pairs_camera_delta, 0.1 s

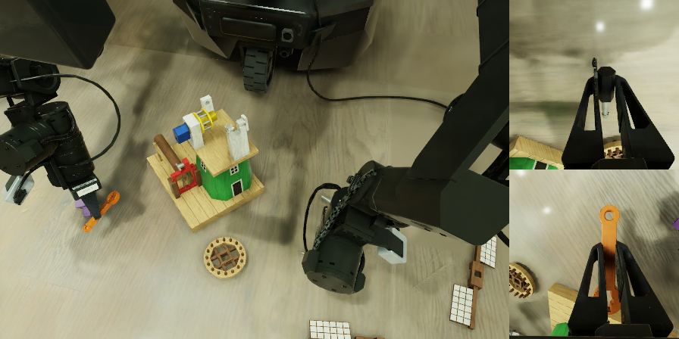R -284 75 647, 13 84 52, -60 -35 72, 10. L 118 151 630, -4 53 85, -22 82 -52, 13. Camera 642, 0 -58 -82

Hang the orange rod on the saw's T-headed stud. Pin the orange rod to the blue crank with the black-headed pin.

R: position x=+7 y=-3 z=-5 rotation rx=-1.4 ry=+1.3 rz=-4.5 grip=-10 | L: position x=-9 y=-2 z=+0 rotation rx=+0.3 ry=+2.5 rz=+5.4 grip=-13
